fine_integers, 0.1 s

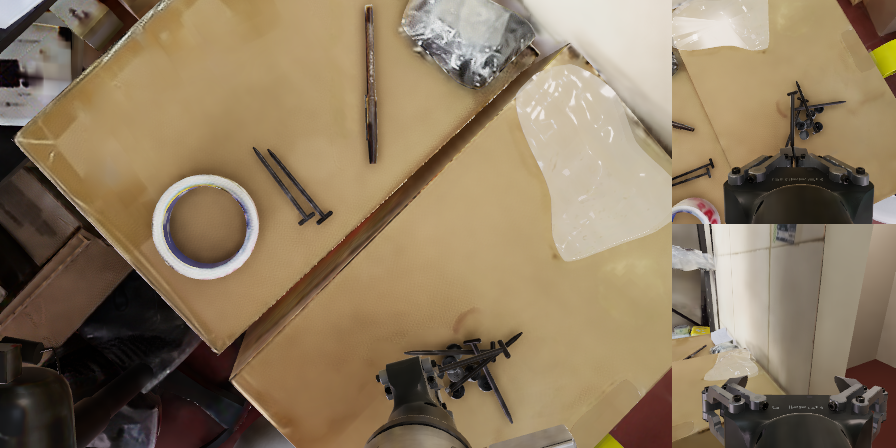R 420 -342 180, 93 26 -28, 27 -96 1, 102. L 447 33 126, 8 -21 -97, -95 -32 0, 4. Camera 593 151 720, -3 -7 -100, 2 -100 7
42002,-34231,18048,-23685,-3320,-17828,10180,44735,3292,12566,24381,-17450,2842,355

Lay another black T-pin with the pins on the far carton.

42002,-34231,18048,-23685,-3320,-17828,10180,48245,5315,13494,22920,-19318,2683,0
